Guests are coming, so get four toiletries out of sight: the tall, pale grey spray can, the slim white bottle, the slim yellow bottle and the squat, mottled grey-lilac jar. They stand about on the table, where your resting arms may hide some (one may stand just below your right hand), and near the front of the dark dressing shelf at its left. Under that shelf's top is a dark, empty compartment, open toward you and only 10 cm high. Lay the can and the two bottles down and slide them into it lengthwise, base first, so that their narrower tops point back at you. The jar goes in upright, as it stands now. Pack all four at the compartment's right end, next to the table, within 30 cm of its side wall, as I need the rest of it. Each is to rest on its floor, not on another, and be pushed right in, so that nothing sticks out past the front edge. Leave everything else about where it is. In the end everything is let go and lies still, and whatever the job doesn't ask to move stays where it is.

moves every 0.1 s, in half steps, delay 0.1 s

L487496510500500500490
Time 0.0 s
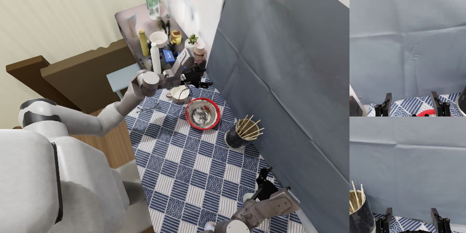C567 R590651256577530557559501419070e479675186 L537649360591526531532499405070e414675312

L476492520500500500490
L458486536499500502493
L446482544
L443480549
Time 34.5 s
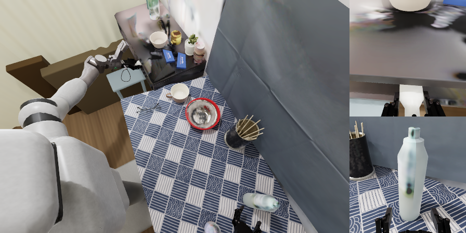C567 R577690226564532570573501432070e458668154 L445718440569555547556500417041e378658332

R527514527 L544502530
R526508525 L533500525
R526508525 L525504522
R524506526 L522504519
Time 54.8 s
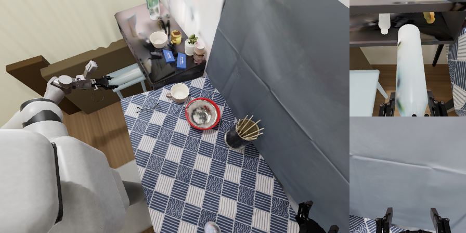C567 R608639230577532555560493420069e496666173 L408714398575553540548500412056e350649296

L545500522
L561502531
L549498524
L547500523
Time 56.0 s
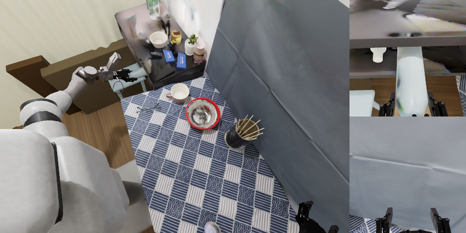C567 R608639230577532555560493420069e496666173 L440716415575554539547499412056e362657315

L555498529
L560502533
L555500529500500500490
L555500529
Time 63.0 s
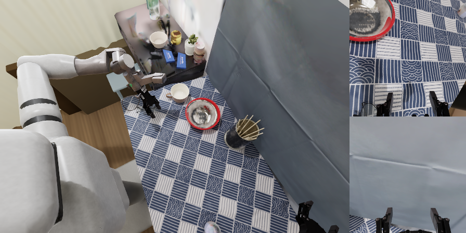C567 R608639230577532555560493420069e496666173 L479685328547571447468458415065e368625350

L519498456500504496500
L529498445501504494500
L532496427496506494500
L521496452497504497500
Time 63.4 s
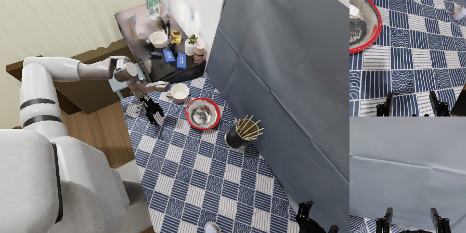C567 R608639230577532555560493420069e496666173 L484685317548569446464459416065e371630350

L523494453498502495500
L529498443499502493500
L533496425495506491500
L521496452496504494500e520520500
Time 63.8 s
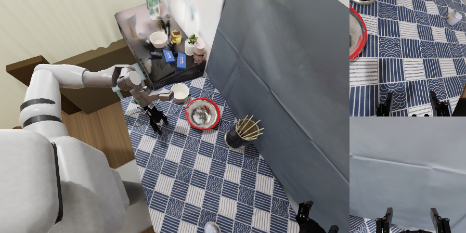C567 R608639230577532555560493420069e496666173 L490685306550566444461459418065e375637348

L521496452498502495500e522518501
L527500444500502496500
L530494426496506494500
L521494452498504495500
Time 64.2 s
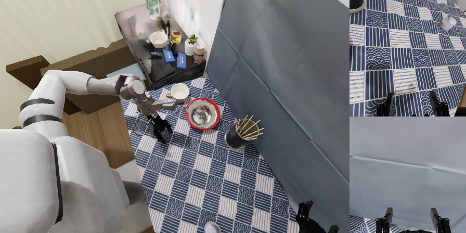C567 R608639230577532555560493420069e496666173 L495685296551564442459460418065e380644347

L521496452496504494500
L528500442498504495500e534526493
L531498429496504494500e543530493
L521496452498504495500
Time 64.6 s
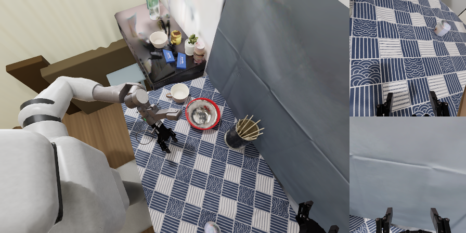C567 R608639230577532555560493420069e496666173 L499686287552562441456460419065e386650344

L519496452498504495500
L528498442499504493500
L530498428496506494500
L520498454e532512497
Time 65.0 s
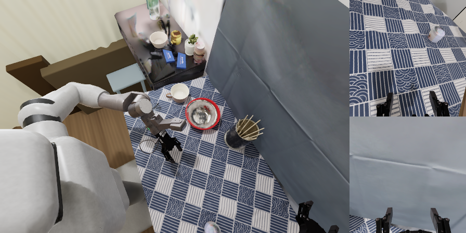C567 R608639230577532555560493420069e496666173 L504685275553558439452461421065e393656342

L520500454500504496500e534506502
L528504447503506493500
L529504430500508491500
L519500456498506495500
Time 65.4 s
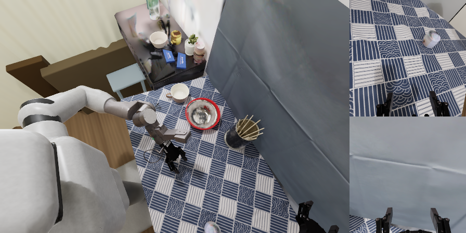C567 R608639230577532555560493420069e496666173 L510686265554556437448464423065e400660339

L517504457500506496500
L528506447504508491500
L529506430504512491500e555512485
L530508432505512489500e558506488
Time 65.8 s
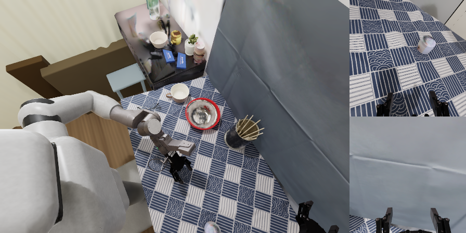C567 R608639230577532555560493420069e496666173 L514687255553555435442468425065e409663335

L531510435507514488500
L526512435507514490500
L527512433507514488500
L527514433508516486500
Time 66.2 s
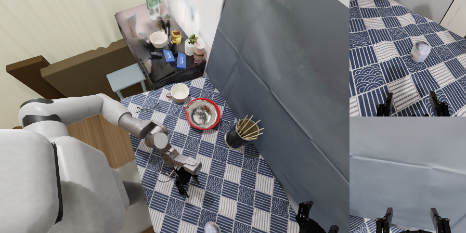C567 R608639230577532555560493420069e496666173 L520689242552554434433478429065e420664332

L526514437509516489500
L525516443509516489500
L521514448509516489500
L517514457509514491500
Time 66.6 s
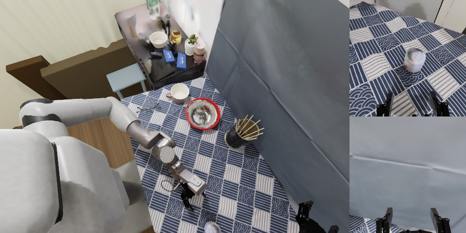C567 R608639230577532555560493420069e496666173 L526693229549554431423490437065e431664327

L515508465508510492500
L512508473505508493500
L505504485502504496500
L505506489503504497500
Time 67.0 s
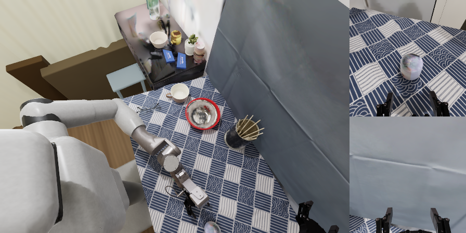C567 R608639230577532555560493420069e496666173 L528694225548554431420495441065e436663325

L506504487503504497500
L505502483503504497500
L505502485503504497500
L506504485502506496500
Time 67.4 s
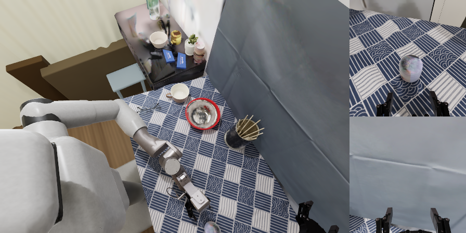C567 R608639230577532555560493420069e496666173 L529695222547555431418497442065e438662324

L506504487502506496500
L504504491
L501500494
hold
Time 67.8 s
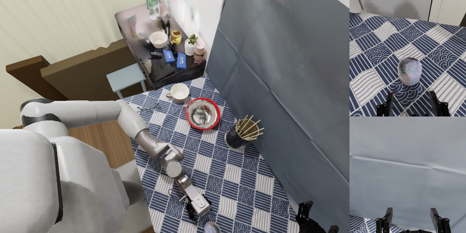C567 R608639230577532555560493420069e496666173 L530696221546555430417499444065e440662323

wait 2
L507504490501500498505
L512508483501500498505
L522516466
L530522456
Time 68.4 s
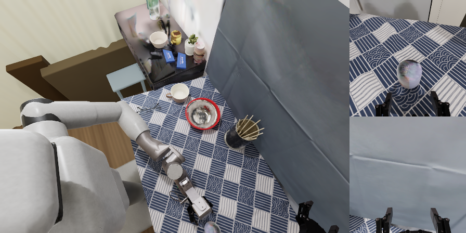C567 R608639230577532555560493420069e496666173 L532697217547555430417500444069e442662320

L521516468
L518518475
L519520476
L516520474
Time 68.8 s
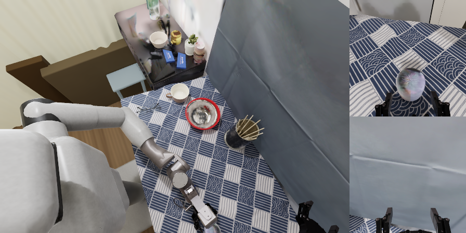C567 R608639230577532555560493420069e496666173 L536701211547555430417500444069e446662313

L515516480
L511512485
L510510487
L507508488
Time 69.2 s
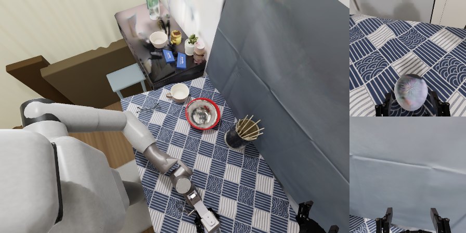C567 R608639230577532555560493420069e496666173 L539704207547555430417500444069e448662309

L507508490
L507508490e513492495
L507508490e515490496
L507506494
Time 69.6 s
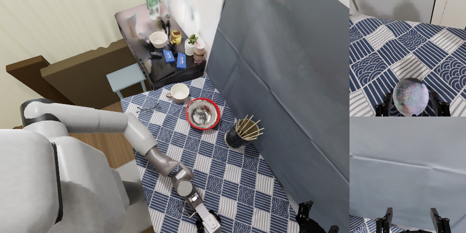C567 R608639230577532555560493420069e496666173 L540705205547555430417500444069e450662308

L503502497
hold
hold
hold
L500500500500500500460
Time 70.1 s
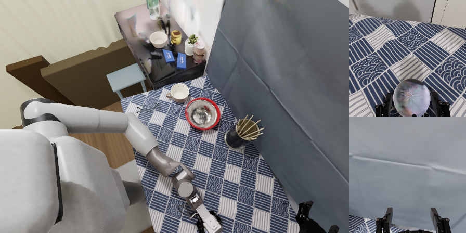C567 R608639230577532555560493420069e496666173 L541706205547555430417500444069e451661307

L500500500500500500460
L500500500500500500460
L500500500500500500460
L500500500500500500460
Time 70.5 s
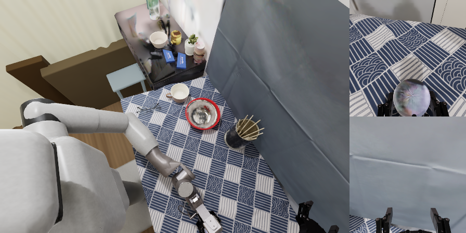C567 R608639230577532555560493420069e496666173 L540706205547555430417500444061e451661307

L500490500
L500480500
L500460511497496501490
L500446524494492504490
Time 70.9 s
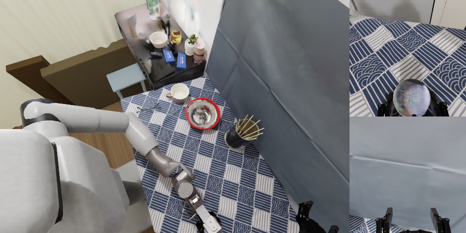C567 R608639230577532555560493420069e496666173 L540703205547555431417499444061e450661309

L497448542487486510490
L494456554483480514490
L492468567482476516490
L490470568479476517490
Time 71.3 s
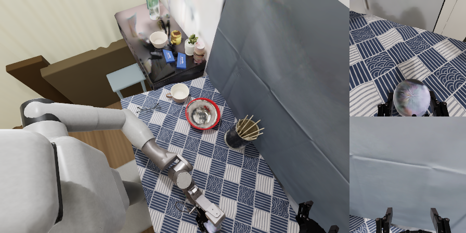C567 R608639230577532555560493420069e496666173 L539694215550553431426485434061e444664313

L492482547486484511490
L493482550486482511490
L491476560482478516490
L495484550486484511490e467508516
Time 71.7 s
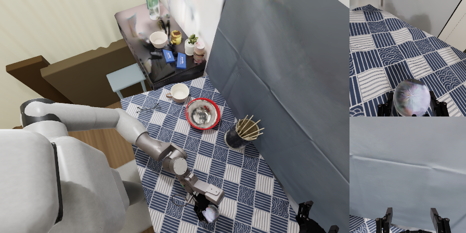C567 R608639230577532555560493420069e496666173 L537690226554551433438470427061e435667316

L493482550486484511490e466508513
L490478561483478514490
L495482550487482510490
L491486551489484510490
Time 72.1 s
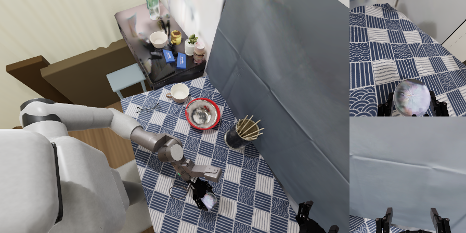C567 R608639230577532555560493420069e496666173 L535687236558549435450458424061e427670317

L486482562485482513490
L491484555490484509490
L486488553492484508490
L478486560489484510490e458502516
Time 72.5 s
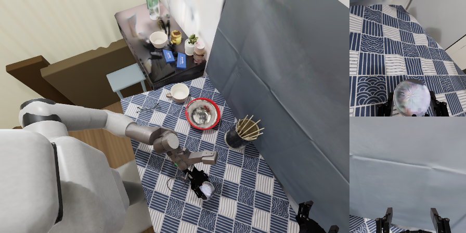C567 R608639230577532555560493420069e496666173 L532684245561548438462448423061e420672318

L481488557492486508490e465496524
L482490560496486505490
L473488560493488506490
L475494561495488507490
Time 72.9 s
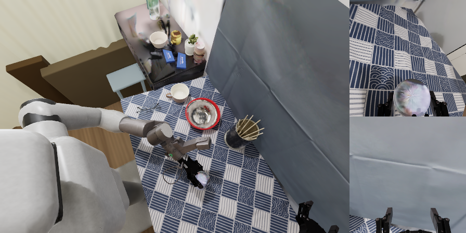C567 R608639230577532555560493420069e496666173 L528682257564549440473442423061e412671321

L473496562498488505490e458484536
L467494564498490504490e454478545
L469496570501490503490
L466496566501490503490
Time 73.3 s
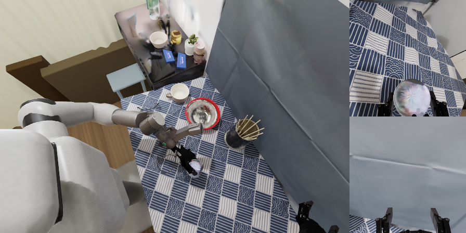C567 R608639230577532555560493420069e496666173 L522681269566550444481439423061e403668327

L462498566501490503490
L462498566502490501490e443462545
L475498542e464468537
L474500543504496502490
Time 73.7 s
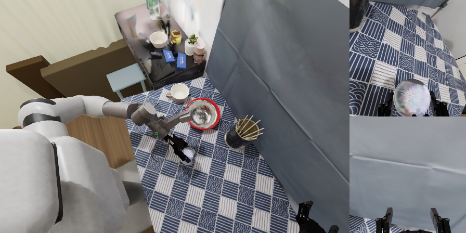C567 R608639230577532555560493420069e496666173 L515681281569551449486440421061e392663333

L466498553502496501490
L461498568504492502490
L472500544504494502490
L473498543502496501490
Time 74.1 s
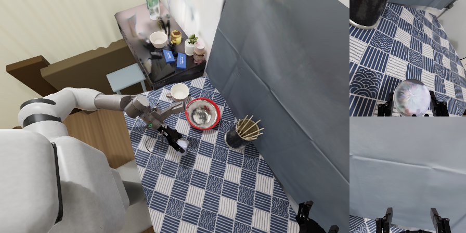C567 R608639230577532555560493420069e496666173 L508681292570553452490440420061e382655339

L466498553502496501490
L461502568505492502490
L473500543504494502490
L471500542
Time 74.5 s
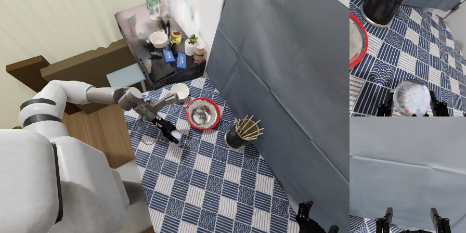C567 R608639230577532555560493420069e496666173 L503682301572555456494442419061e375647341

L464496552502496501490
L459502567505492502490
L471502540
L471502540502496501490
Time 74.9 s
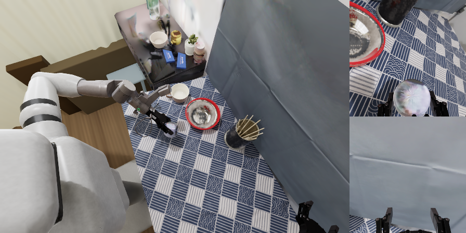C567 R608639230577532555560493420069e496666173 L496681311573555459497443418061e367638343

L465500555502494501490
L459502567505492502490
L472502544504494502490
L473502543501494503490
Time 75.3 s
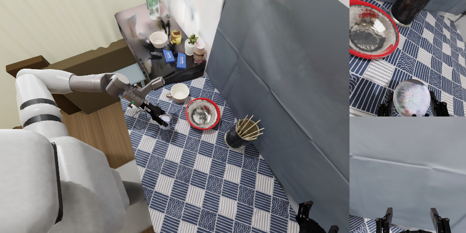C567 R608639230577532555560493420069e496666173 L490681321574556463501444417061e360633340

L466500553501494503490
L459500567504492502490
L472500544
L474500545502494501490
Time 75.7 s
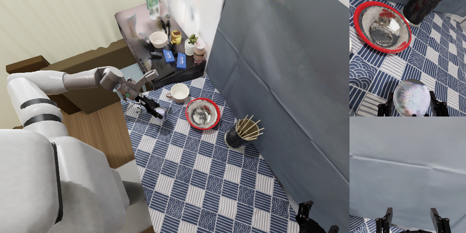C567 R608639230577532555560493420069e496666173 L483681331575557467505445417061e355632335

L466498553502494501490
L460500566504492502490
L474500545
L474500545502494501490
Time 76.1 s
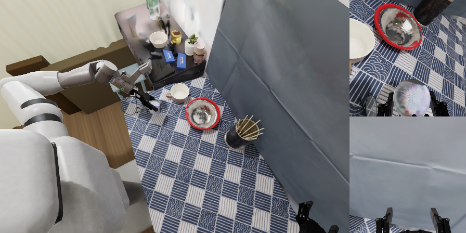C567 R608639230577532555560493420069e496666173 L477681341576558470508447416061e352631331

L466500553502494501490
L460502566503492503490
L474500543
L474502543504494500490
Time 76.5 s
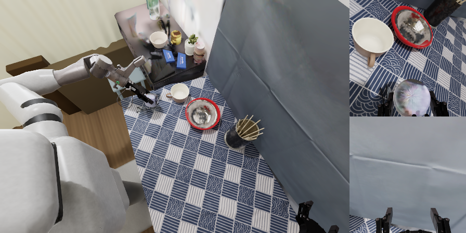C567 R608639230577532555560493420069e496666173 L470682352576560475513448416061e350630329

L466506553506494501490
L461508564506490501490
L465510563509490500490
L464516563511490500490
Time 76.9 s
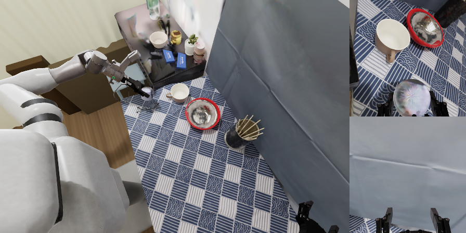C567 R608639230577532555560493420069e496666173 L464684363577561481517452414061e348629327

L470514554508490501490
L470520552513488501490
L471524557518488499490
L474524545513490499490
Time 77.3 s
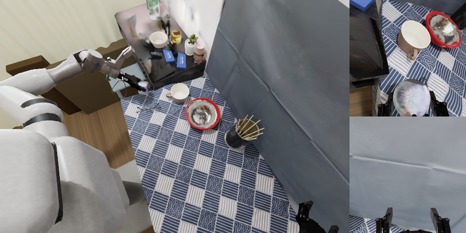C567 R608639230577532555560493420069e496666173 L458688374578562494524461411061e347630324

L475532542515490500490
L475538548520488500490
L479532537515488500490e500524480
L485536535518488499490e502528477
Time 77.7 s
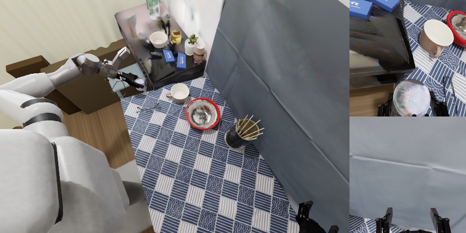C567 R608639230577532555560493420069e496666173 L453695383577563508532472409061e346632321

L486544542525486498490
L486540531518488499490
L490534524515492500490
L492530527518492499490
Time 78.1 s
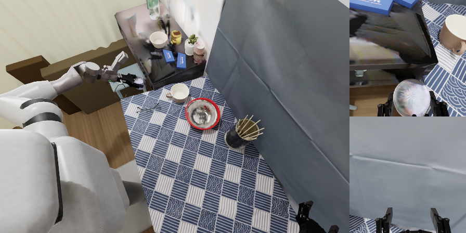C567 R608639230577532555560493420069e496666173 L450702391577560524539486409061e347637317

L490532522513492499490
L493526516511492500490
L495518515511494500490
L498514510509496500490
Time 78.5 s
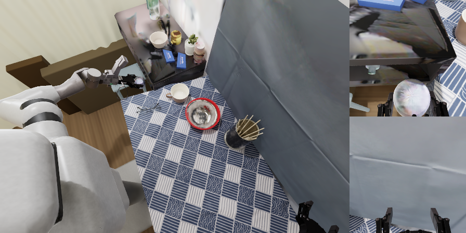C567 R608639230577532555560493420069e496666173 L448708395575557533544494410061e348640315

L496512509507498499490
L496510509504498500490
L498510510504496500490
L498508510507496499490
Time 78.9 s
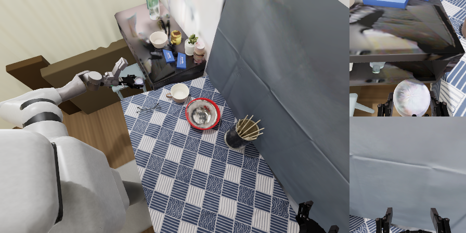C567 R608639230577532555560493420069e496666173 L447710397574555537546498411061e349642314

L499510508506498501490
L498506504
hold
hold
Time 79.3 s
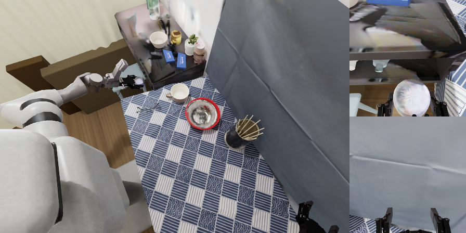C567 R608639230577532555560493420069e496666173 L447712398574555540547500412061e349643314

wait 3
L511500505
L521502507
L544510515
L561514520
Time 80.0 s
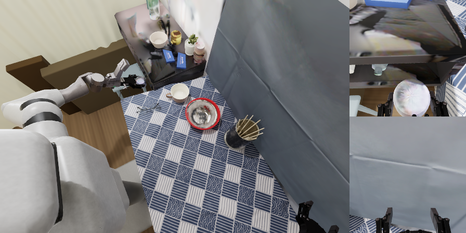C567 R608639230577532555560493420069e496666173 L451713399574555540548500412061e351645316

L544508515
L542506514
L545512518
L549508517
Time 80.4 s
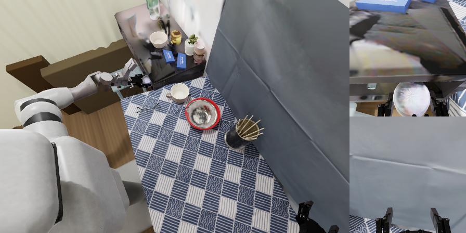C567 R608639230577532555560493420069e496666173 L462715403574555540547500412061e358649322

L528504510
L522504510
L521508512
L523506512
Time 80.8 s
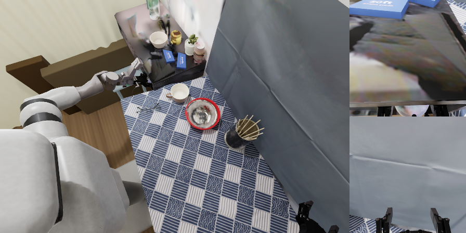C567 R608639230577532555560493420069e496666173 L466716404574554540547500412061e362651324

L519504511
L516504509
L510502507
L510502507
